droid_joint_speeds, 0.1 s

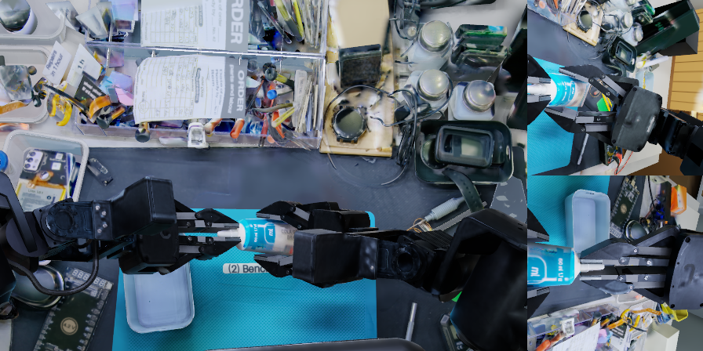R joints -11 -49 56 -130 -7 32 22, 295 -1 149, 25 76 -60, 96 -11 26, 44. L joints -55 66 -95 -123 45 11 -21, 296 54 177, 4 -83 -56, -100 -7 4, 11. Camera 132 16 1118, 24 -1 -97, -5 -100 0

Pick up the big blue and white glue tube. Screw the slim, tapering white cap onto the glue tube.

[-0.51, 0.25, -0.06, 0.49, -0.55, 0.16, 1.10, 1.00, -0.01, 0.00, -0.11, 0.08, -0.98, -0.47, -0.02, 1.00]
